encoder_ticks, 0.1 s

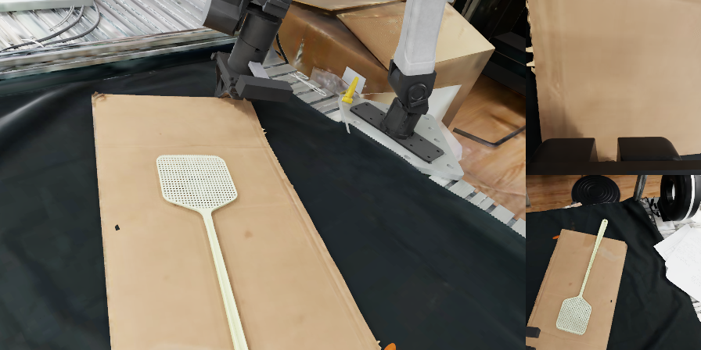R joints -36 106 62 -37 4 -106, 260 -257 19, 9 -15 -98, 93 -34 14, 0. Camera 797 283 445, -64 -46 -62, -70 67 23
1636,3252,2756,1627,2092,840,0

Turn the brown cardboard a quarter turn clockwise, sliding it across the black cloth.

1696,3189,2677,1632,2109,953,0
